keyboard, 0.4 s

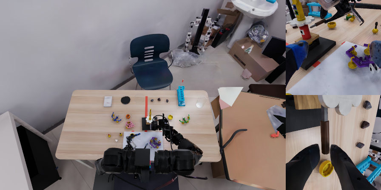R 108 1176 501, -22 69 69, -1 -70 71, 9. L -17 1151 353, 78 -6 62, 63 12 -77, 80. Camera 1249, -1 85 53, 100 2 0

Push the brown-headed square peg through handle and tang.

R> a1 w1 x9
